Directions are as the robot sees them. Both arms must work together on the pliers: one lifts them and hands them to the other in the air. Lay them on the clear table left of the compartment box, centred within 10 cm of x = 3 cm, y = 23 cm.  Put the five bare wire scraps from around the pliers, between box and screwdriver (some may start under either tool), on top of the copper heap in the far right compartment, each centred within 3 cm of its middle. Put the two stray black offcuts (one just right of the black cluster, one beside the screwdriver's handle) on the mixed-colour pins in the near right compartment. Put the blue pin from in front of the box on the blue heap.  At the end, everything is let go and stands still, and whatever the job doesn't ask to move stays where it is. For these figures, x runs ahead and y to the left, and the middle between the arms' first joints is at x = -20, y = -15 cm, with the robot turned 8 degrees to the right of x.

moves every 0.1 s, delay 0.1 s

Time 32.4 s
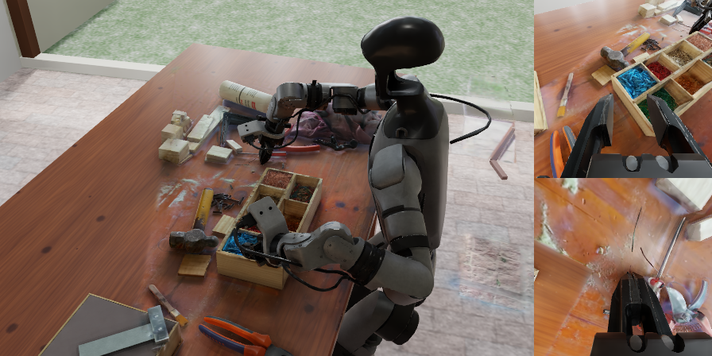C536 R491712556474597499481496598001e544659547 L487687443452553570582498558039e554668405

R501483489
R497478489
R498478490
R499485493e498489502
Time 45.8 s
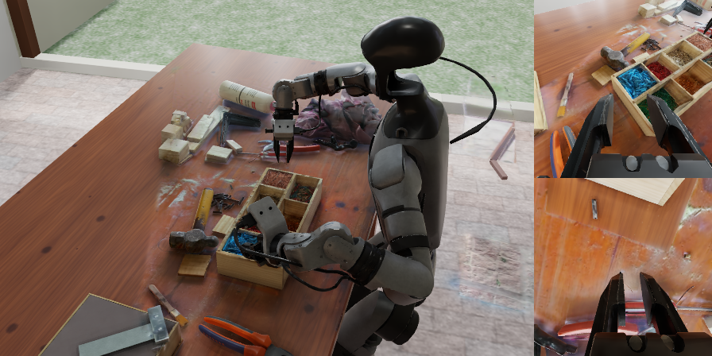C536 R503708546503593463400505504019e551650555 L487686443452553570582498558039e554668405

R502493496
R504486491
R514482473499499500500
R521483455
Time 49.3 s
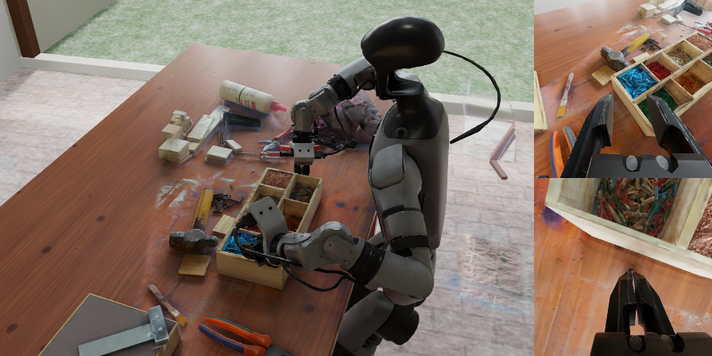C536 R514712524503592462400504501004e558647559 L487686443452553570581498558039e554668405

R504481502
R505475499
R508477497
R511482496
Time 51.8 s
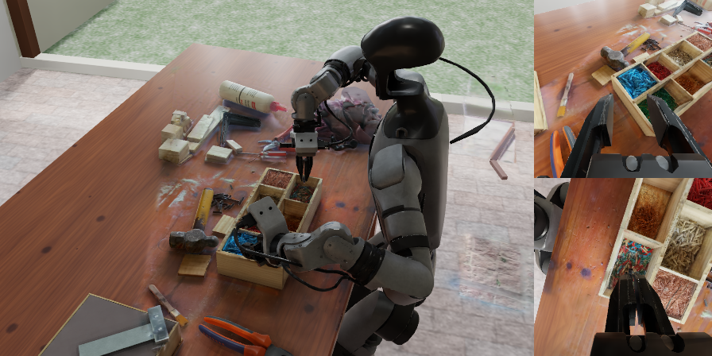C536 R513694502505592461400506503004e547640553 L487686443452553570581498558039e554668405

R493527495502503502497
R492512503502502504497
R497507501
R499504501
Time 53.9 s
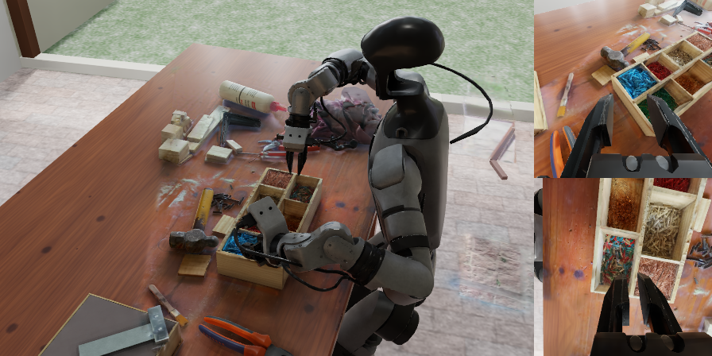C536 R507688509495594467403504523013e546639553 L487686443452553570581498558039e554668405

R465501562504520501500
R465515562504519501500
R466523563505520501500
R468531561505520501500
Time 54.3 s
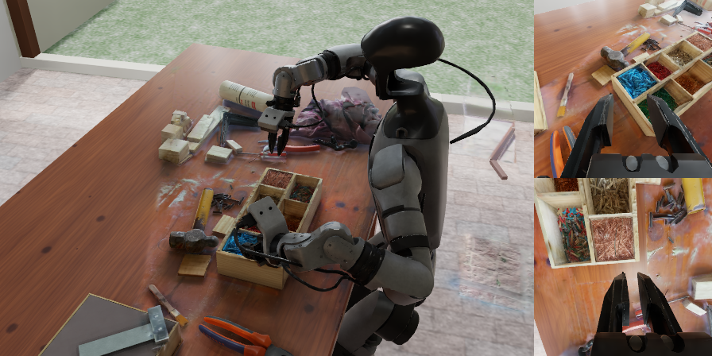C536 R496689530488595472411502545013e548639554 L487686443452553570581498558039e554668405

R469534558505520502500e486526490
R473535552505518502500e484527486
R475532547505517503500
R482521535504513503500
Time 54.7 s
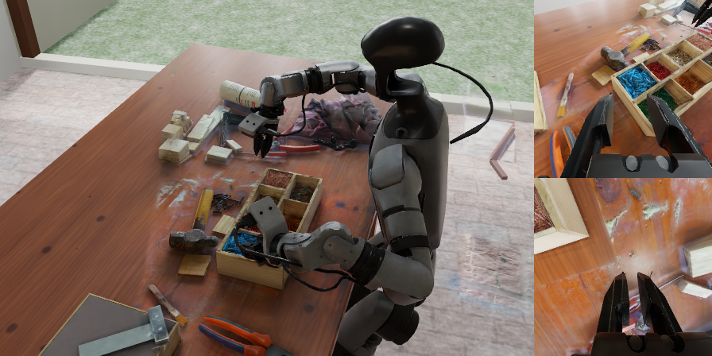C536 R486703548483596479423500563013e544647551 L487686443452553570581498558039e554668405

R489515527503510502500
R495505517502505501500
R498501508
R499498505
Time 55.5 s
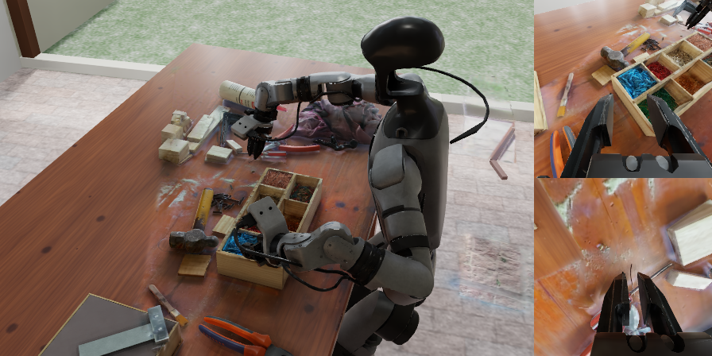C536 R483709556480597484430497571013e540651546 L487686443452553570581498558039e554668405

R499498501
hold
hold
hold
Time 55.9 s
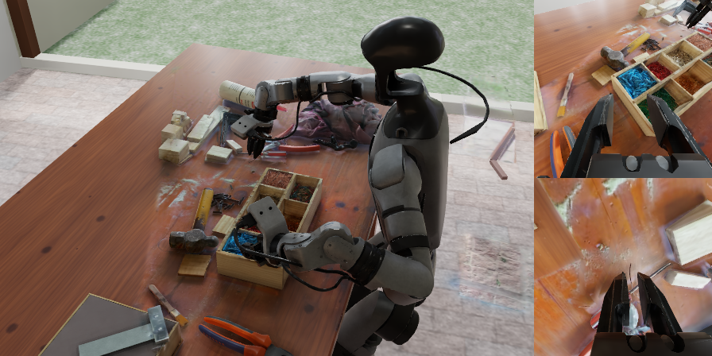C536 R483708557480597484430497571013e540651546 L487686443452553570581498558039e554668405

hold
R501504501
R502509501
R502514501
R502517500
R501514499
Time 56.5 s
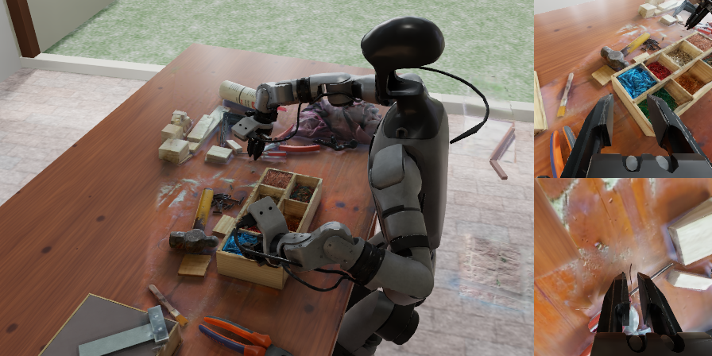C536 R483710557479597484429496571013e540652546 L487686443452553570581498558039e554668405

R501511501
R502507501
R503507501
R504507500501501498488
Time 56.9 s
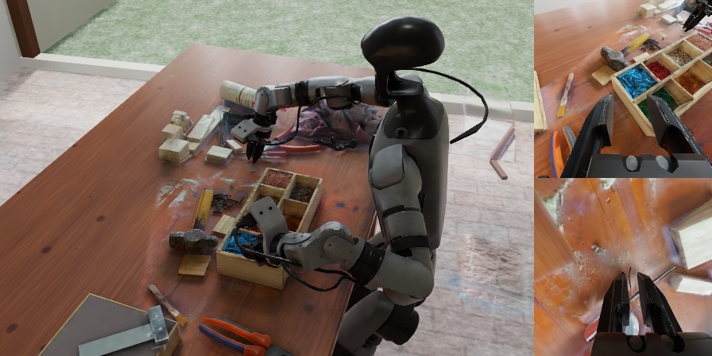C536 R482712557478596484429496571013e539653544 L487686443452553570581498558039e554668405

R505508501501501498488
R505507500
R505507500
R505507500
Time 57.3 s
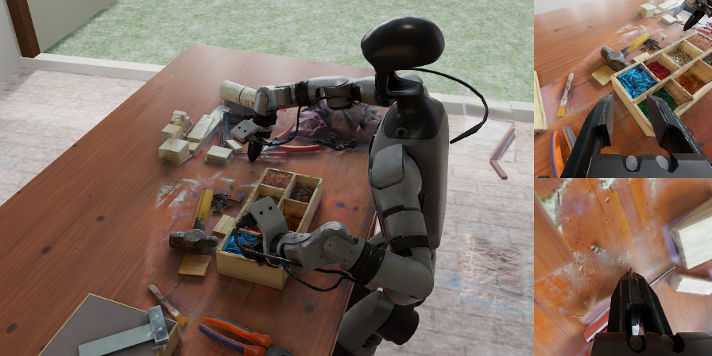C536 R482712557478596485430495571002e539653544 L487686443452553570581498558039e554668405

R505507501
R504503499
R503499498
R500499493
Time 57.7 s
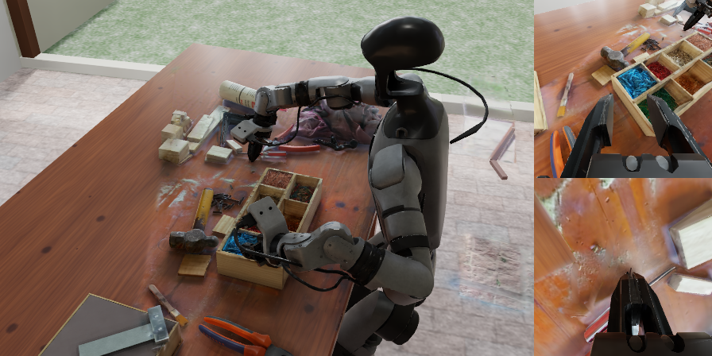C536 R482712557478596485430495571002e539653544 L487686443452553570581498558039e554668405

R496499489
R493499486
R491499485
R493494490
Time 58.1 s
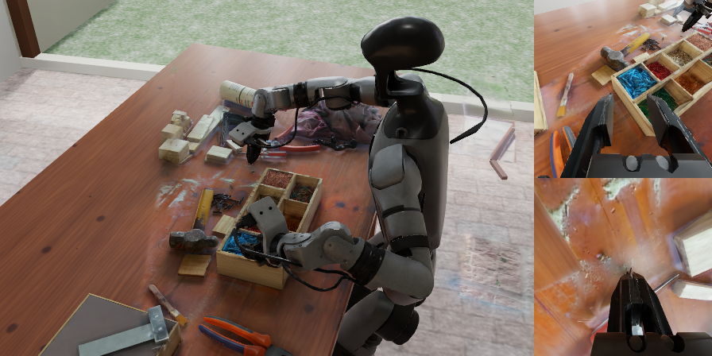C536 R481712554480597485430496571002e538653543 L487686443452553570581498558039e554668405

R495490494
R498483497
R497476498
R497481498
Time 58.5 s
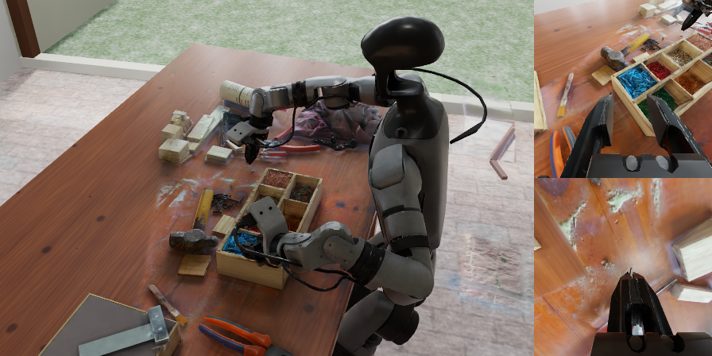C536 R480709552480597486430496572002e537652542 L487686443452553570581498558039e554668405

R497490497
R497495497
R497495498
R496495497
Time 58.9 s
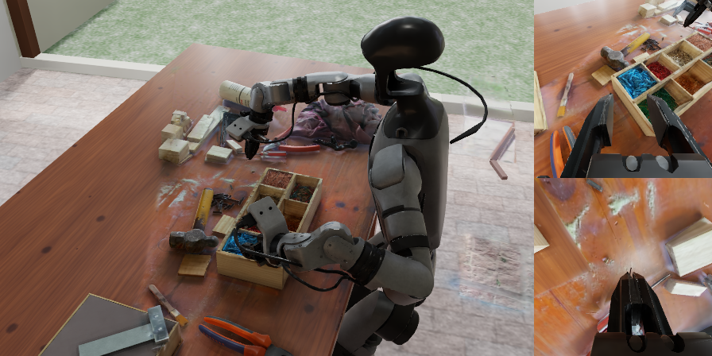C536 R480707552481597486430496572002e538650543 L487686443452553570581498558039e554668405

R496495498
R497496498
R498498498
hold
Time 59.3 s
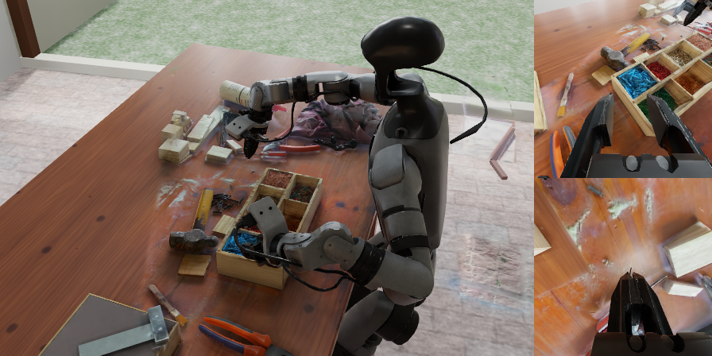C536 R480706552480597486430496571002e538649543 L487686443452553570581498558039e554668405

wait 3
R502494495
R504488491499499500499
R511478476498496499499
R516472464498494498499
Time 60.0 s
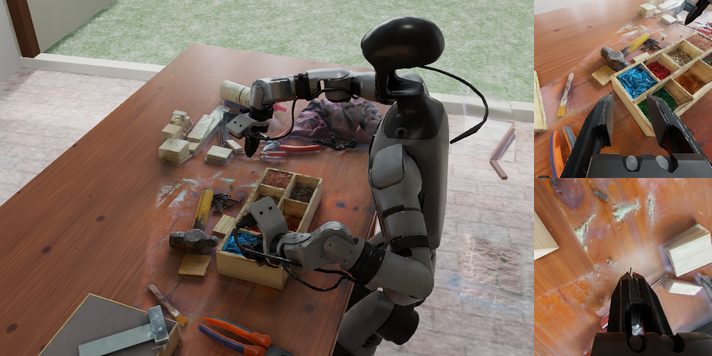C536 R481703550480597485429497571002e539648545 L487686443452553570581498558039e554668405

R522471451498493498499
R525474445497493497499
R528481442497493497499
R528486442497493498499
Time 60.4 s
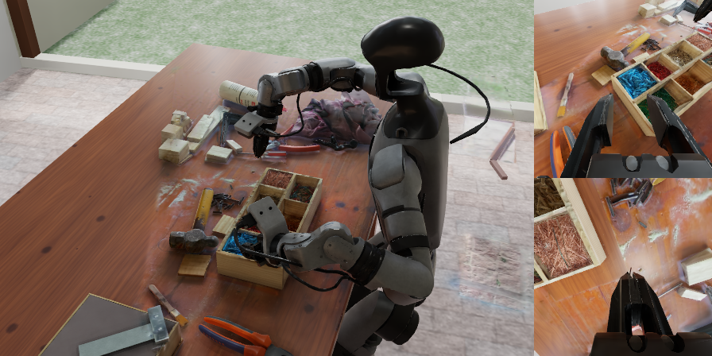C536 R487694534485597481423501564002e541644548 L487686443452553570581498558039e554668405

R526497448498494498499
R523505453497494498499
R516510470498497498499
R510509481
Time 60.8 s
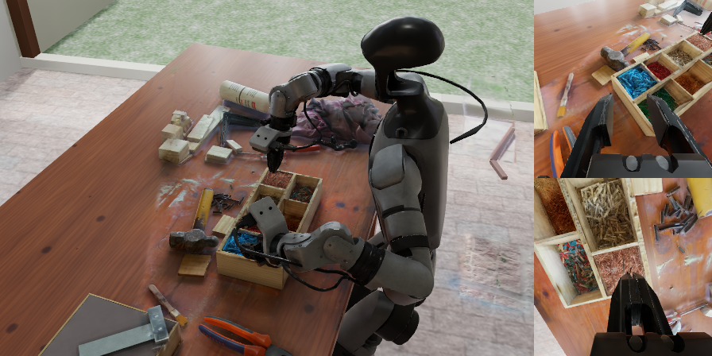C536 R496694515490597477418505557002e538646545 L487686443452553570581498558039e554668405

R503505493
R501502497
hold
hold
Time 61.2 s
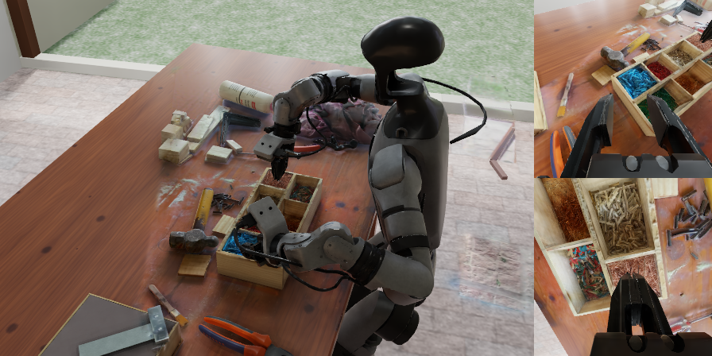C536 R498696512491597477418505557002e538649544 L487686443452553570581498558039e554668405

hold
hold
hold
hold
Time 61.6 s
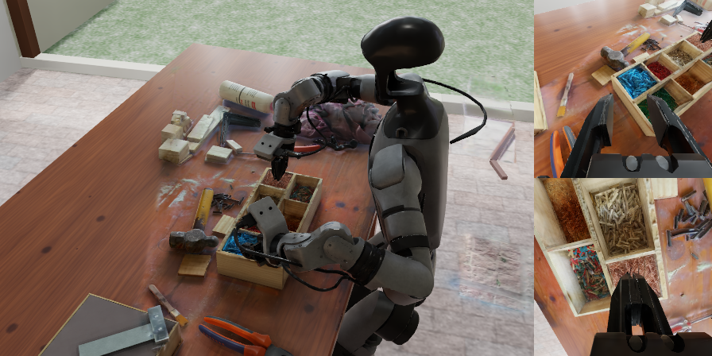C536 R498695512490597477418506557002e538649544 L487686443452553570581498558039e554668405

hold
R500500500500499501514
R500500500500499500512
R500495506499502501509
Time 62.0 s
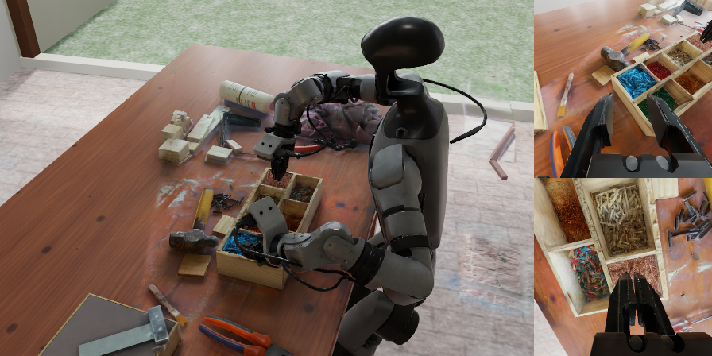C536 R498696512490597476418506557004e538649544 L487686443452553570581498558039e554668405

R501491513498506502500
R503488527495515506500
R507489537491523509500
R509496544488528511500
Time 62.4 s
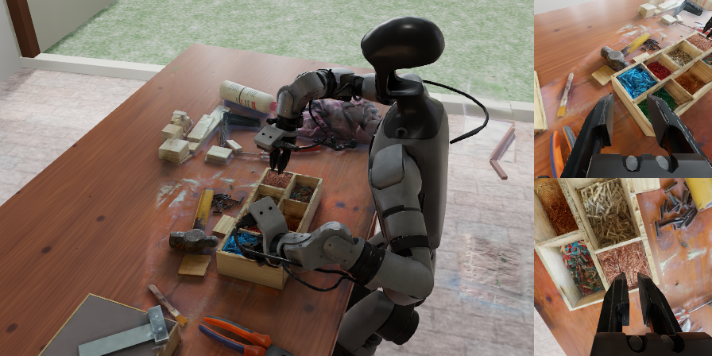C536 R498693520482595476425503567013e543650548 L487686443452553570581498558039e554668405

R508502542487528513500
R504505537490530515500
R499503534493531516500e539529505
R498501526497532514500e526531495
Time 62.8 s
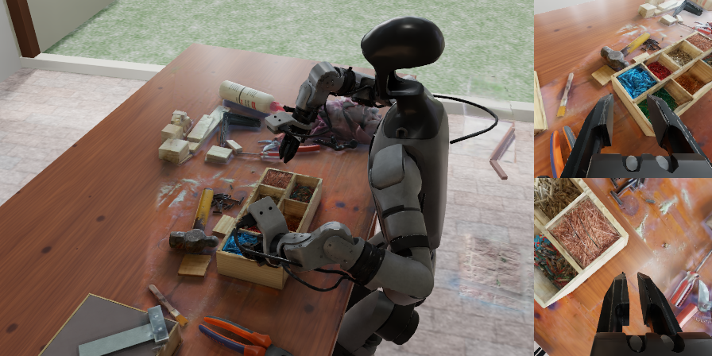C536 R503697537461589476455505589013e559660556 L487686443452553570581498558039e554668405

R498501522499534512500
R500503516499534511500
R503506518500534509500
R503506519501535509500e523517491
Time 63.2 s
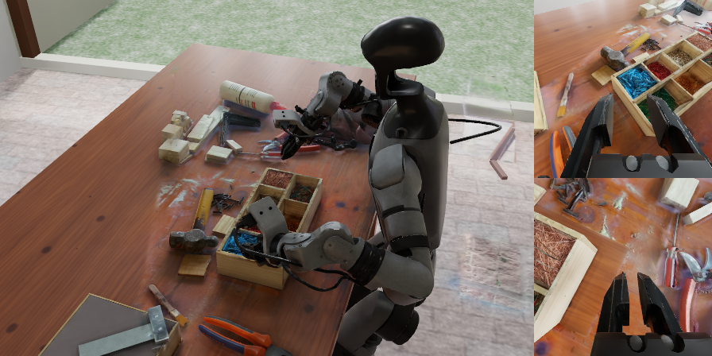C536 R505700546443582496495501600013e567672551 L487686443452553570581498558039e554668405

R502507515500534510500e519518487
R502510513500534510500
R502512513501534510500
R502510515502532508500
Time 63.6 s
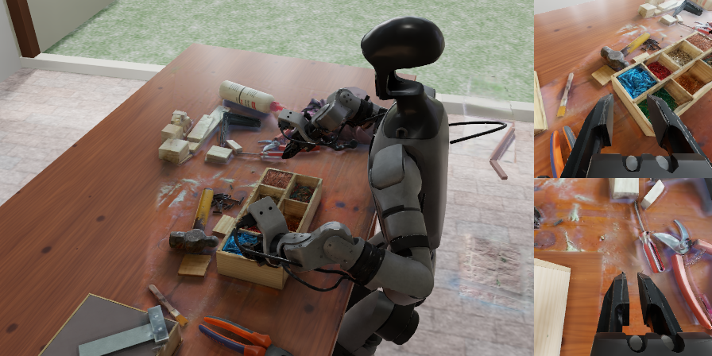C536 R507703553439576522537503593013e573679546 L487686443452553570581498558039e554668405

R503510512503528507500
R502508507502520505500
R502507503502513503500
R501504499501505501500
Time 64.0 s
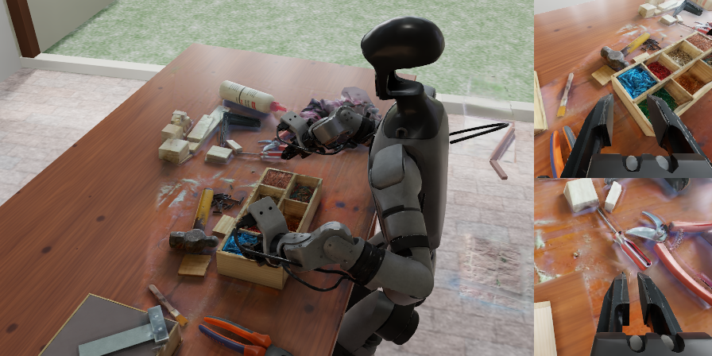C536 R510706557444571543565505576013e574685537 L487686443452553570581498558039e554668405

R501503496
R500502494
R500502494
R500502494
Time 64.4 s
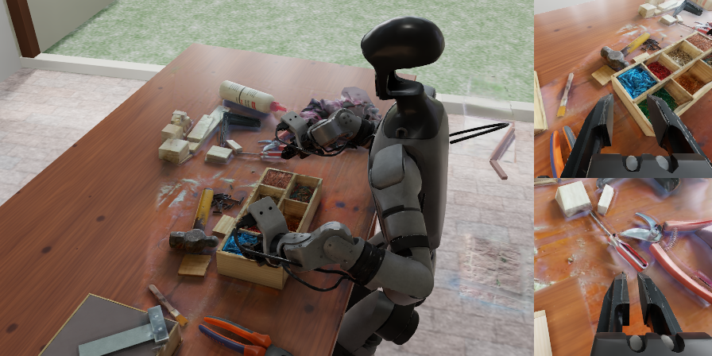C536 R510707558445570546568505573013e574686536 L487686443452553570581498558039e554668405

R500502494
R500501496
R500500498
hold
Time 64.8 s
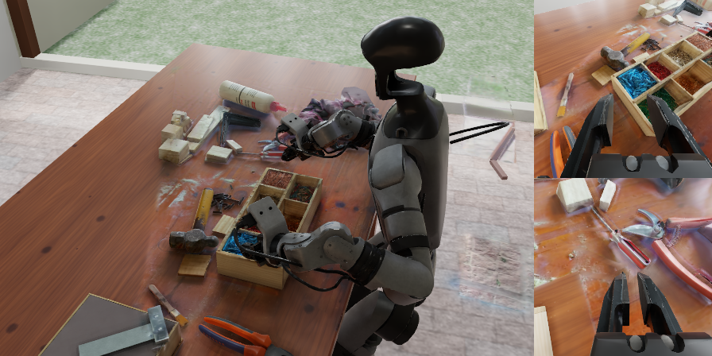C536 R510707557445570545567504574013e574686536 L487686443452553570581498558039e554668405

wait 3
R500505499
R500509498
R500513499
R500514500
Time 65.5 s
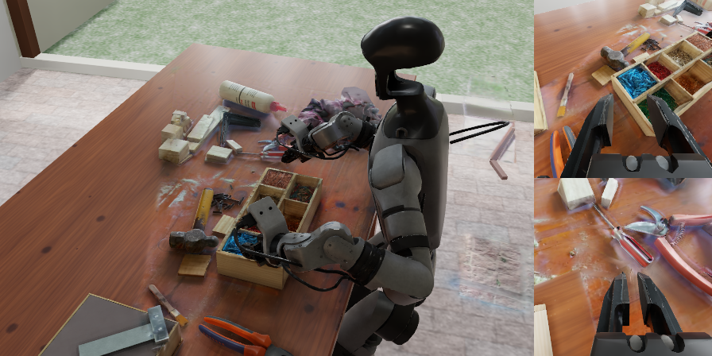C536 R510709556445570545566505575013e575686536 L487686443452553570581498558039e554668405

R500511501
R500508500
R500506500
R501506499
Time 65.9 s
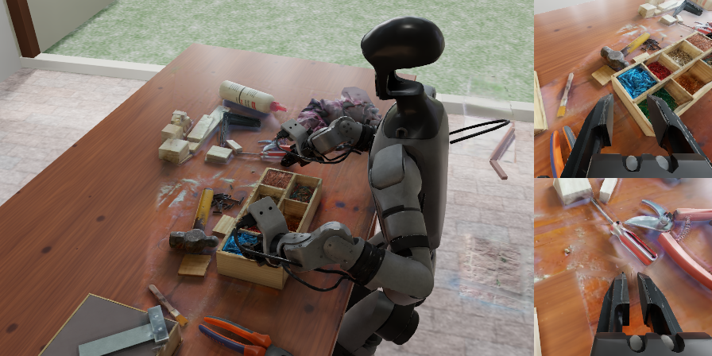C536 R510711557444570545567505574013e576686535 L487686443452553570581498558039e554668405

R502505499499500499487
R502505499499500498487
R502505498
R502505498
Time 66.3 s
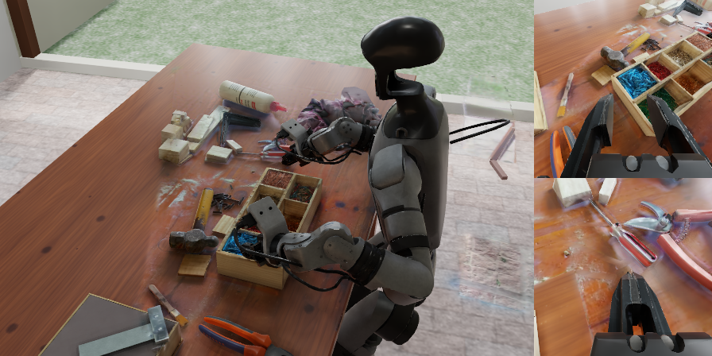C536 R509711557444569546567506574001e576686535 L487686443452553570581498558039e554668405

R502505498
R502505498
R503500496
R503495493
R503488490
R501482490
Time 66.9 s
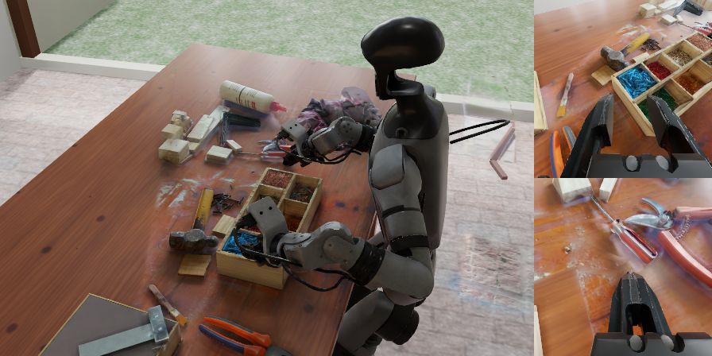C536 R510711556445571545567504574001e575687535 L487686443452553570581498558039e554668405

R498477491
R498477492e488503491
R499484495e491503492
R500491499
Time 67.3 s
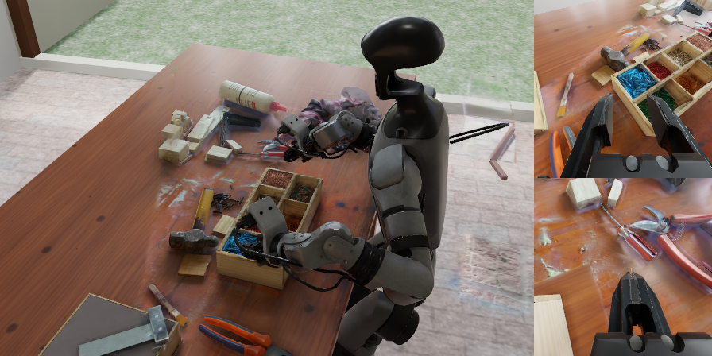C536 R510705552445571545567505574001e573687533 L487686443452553570581498558039e554668405

R500495502
R498496500
R498497500
R498498500
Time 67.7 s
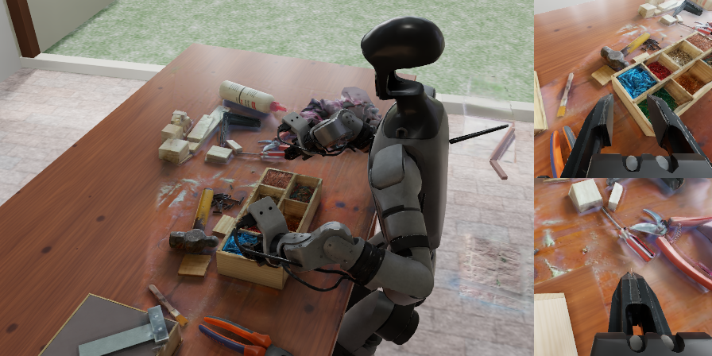C536 R511704552445571545567505574001e572687532 L487687443452553570581498558039e554668405

hold
hold
R499497497500496501500
R498495494500491501500
R497491487500479500500
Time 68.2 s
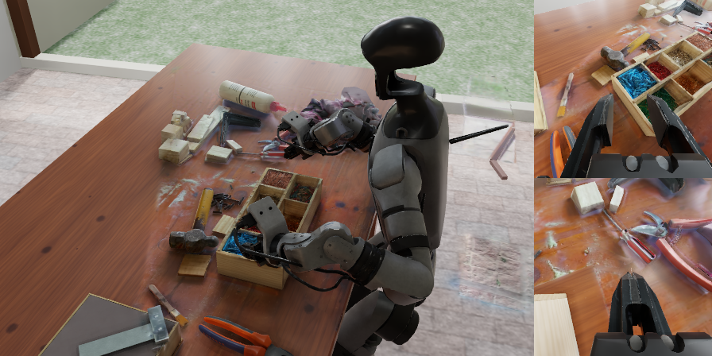C536 R510703552444570544565505576001e572687533 L487687443452553570581498558039e554668405

R497489481500471499500
R496486476500464499500
R495485472499461500500
R496486472499460500500
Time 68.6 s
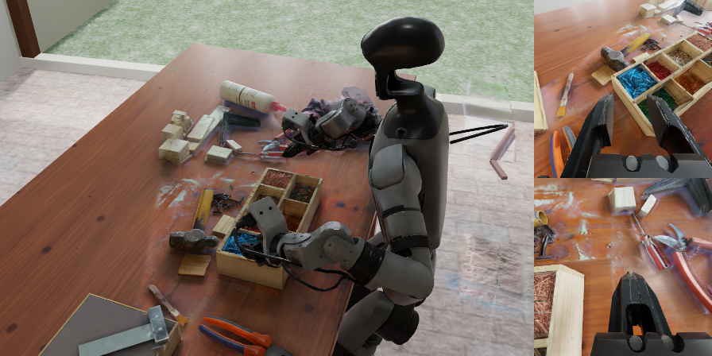C536 R507698547432570523536504593001e573683540 L487687443452553570581498558039e554668405

R497487472499460499500
R497489472499461499500e496474526
R497491475500462498500e495470526
R497495476500463498500
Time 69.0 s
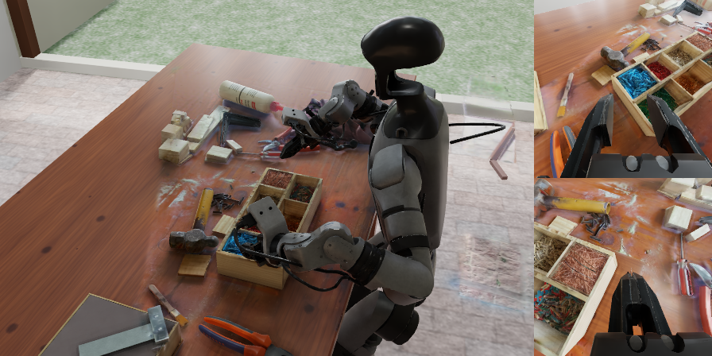C536 R503693537428569490492506600001e571676548 L487687443452553570581498558039e554668405

R496496473499462499500
R496500475500463500500
R495503476501463500500
R495508479501466500500
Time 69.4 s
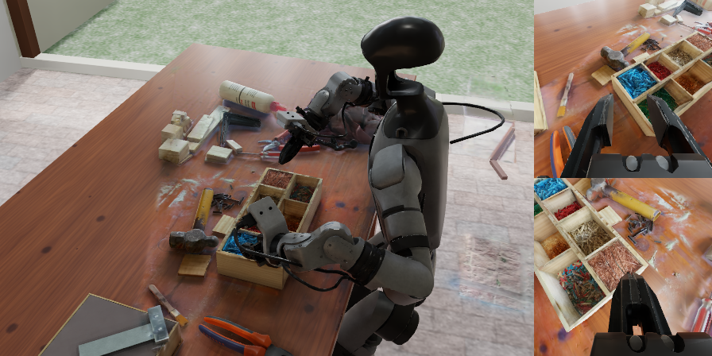C536 R500691524444569455443507582001e569665556 L487687443452553570581498558039e554668405

R496511484501470500500
R497511491501479500500
R497508497501486500500
R497503501501494501500
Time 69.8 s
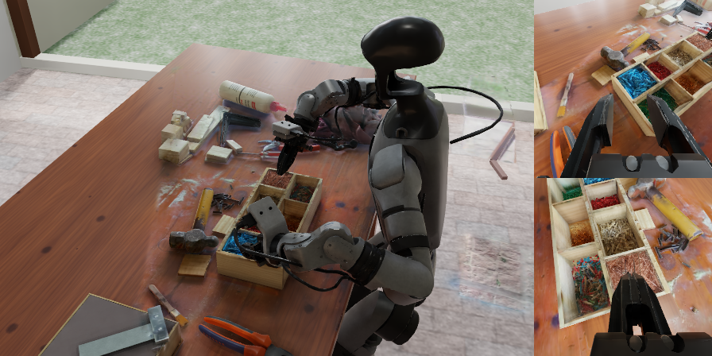C536 R499694515463569438418507557001e564661557 L487687443452553570581498558039e554668405

R496500504
R495498505
R495498505
R496498505
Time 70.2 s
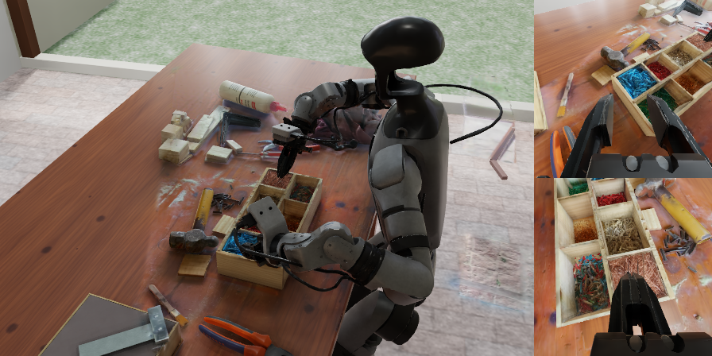C536 R499695514466569437416507554001e563661557 L487687443452553570581498558039e554668405

R495497505
R496497504
R496497504
R498498502
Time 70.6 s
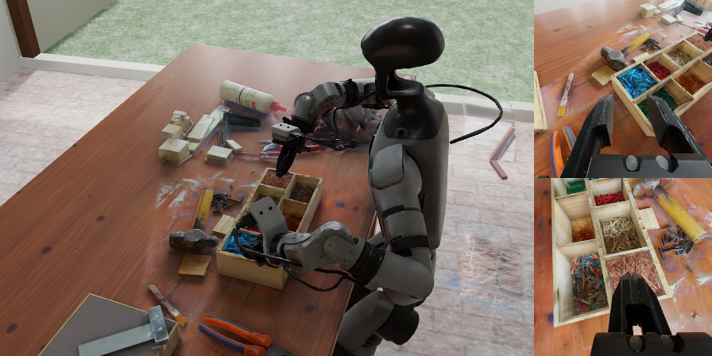C536 R498695515465569437416507554000e563661557 L487687443452553570581498558039e554668405

hold
hold
hold
hold
R500500500500500500519
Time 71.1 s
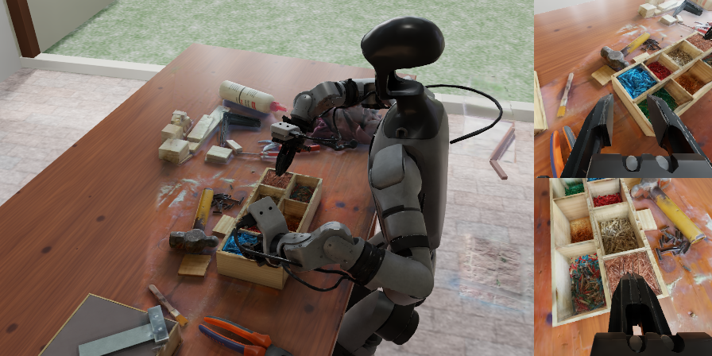C536 R498694515464569438417506555000e563661557 L487687443452553570581498558039e554668405

R500499500500500500519
R494494502501503499514
R488489504502506497500
R469492511504518493508
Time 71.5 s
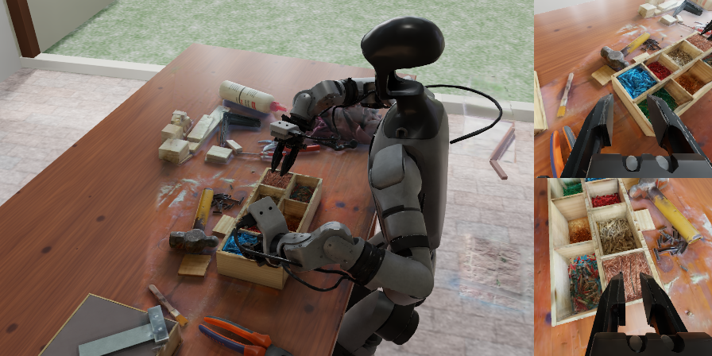C536 R498694516463570438417505555019e563660557 L487687443452553570581498558039e554668405

R455499516505528488508
R448516521507537485505
R449532526509540483500
R458542525509538483500
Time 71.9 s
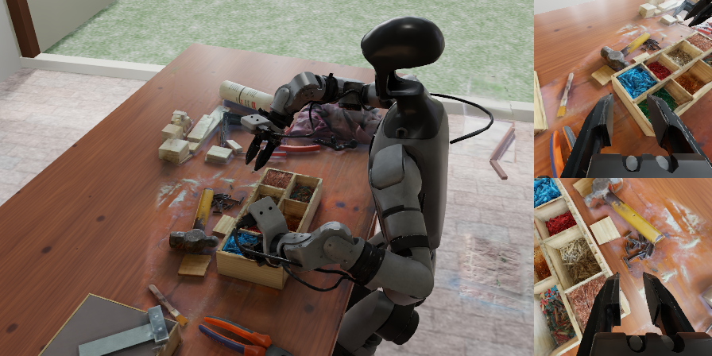C536 R483691520454576454434506575027e549658551 L487687443452553570581498558039e554668405

R465544525510534485500
R482536520508525489500
R493527514506517493500
R498513509504509497500
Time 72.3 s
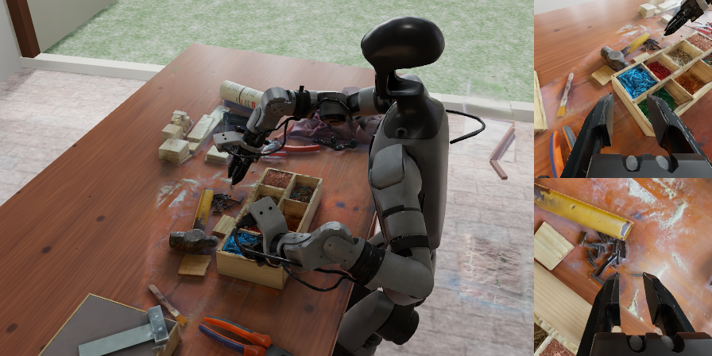C536 R471706527456588480472508596027e535659536 L487687443452553570581498558039e554668405

R499505502502503499500
hold
R498499499
R499499499
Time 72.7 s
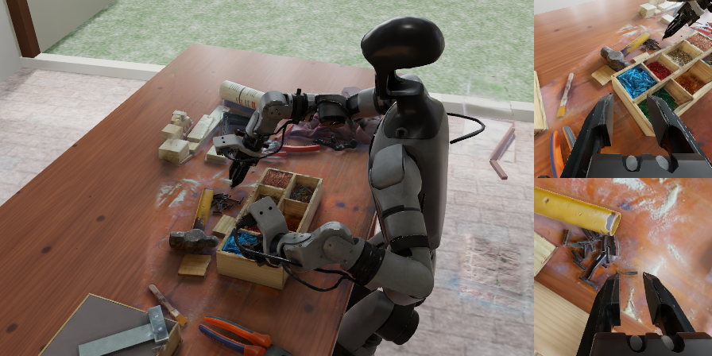C536 R472708529457589484479508597027e535659534 L487687443452553570581498558039e554668405

hold
R499499498
hold
hold
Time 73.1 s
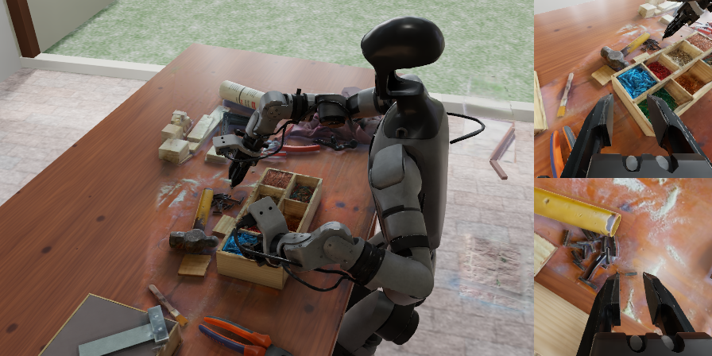C536 R471708529457589484478506597027e535659534 L487687443452553570581498558039e554668405

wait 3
R501505500
R501509501
R501513501
R502516501
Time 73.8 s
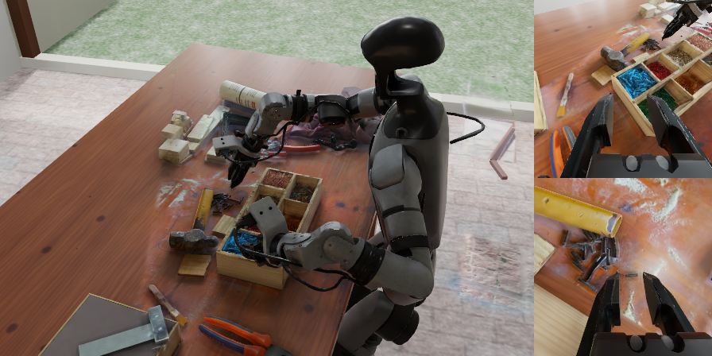C536 R471709529456589485477506597027e535660533 L487687443452553570581498558039e554668405

R502513500
R502510500
R502506501
R503506501
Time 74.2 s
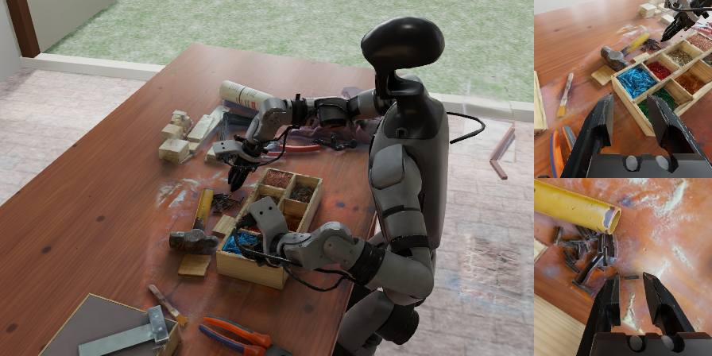C536 R471712529455588485477505597027e535661533 L487687443452553570581498558039e554668405

R504506500500500499482
R504506500500500498482
R505506500500500498490
R505506501
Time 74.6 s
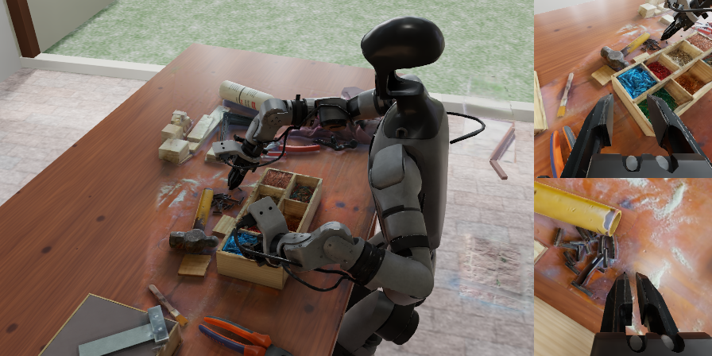C536 R470712529455588485477505597009e535661533 L487687443452553570581498558039e554668405

R505505501
R505506501
R505505501
R504498500
